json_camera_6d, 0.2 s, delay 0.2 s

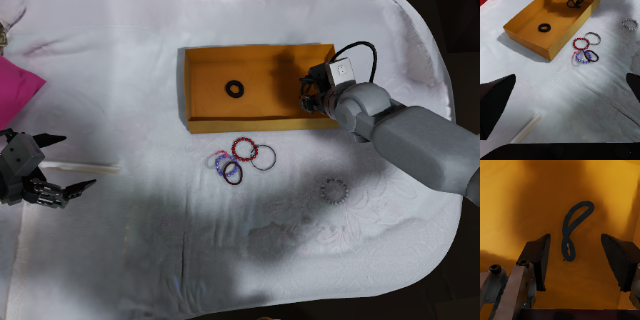R 171 -156 1183, -19 -21 96, 94 -33 11, 49. L -273 -1 837, 62 -25 74, 61 75 -26, 98. Camera 1104, 0 -34 -94
{"right": {"position": [0.171, -0.156, 1.183], "rotation": [-0.296, -0.920, -0.257, 0.937, -0.332, 0.109], "gripper": 0.049}, "left": {"position": [-0.273, -0.001, 0.837], "rotation": [0.490, -0.616, -0.617, 0.609, 0.748, -0.263], "gripper": 0.098}}

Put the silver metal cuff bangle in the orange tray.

{"right": {"position": [0.151, -0.134, 1.114], "rotation": [-0.311, -0.919, -0.241, 0.930, -0.347, 0.122], "gripper": 0.022}, "left": {"position": [-0.273, -0.001, 0.836], "rotation": [0.490, -0.616, -0.617, 0.609, 0.748, -0.263], "gripper": 0.098}}
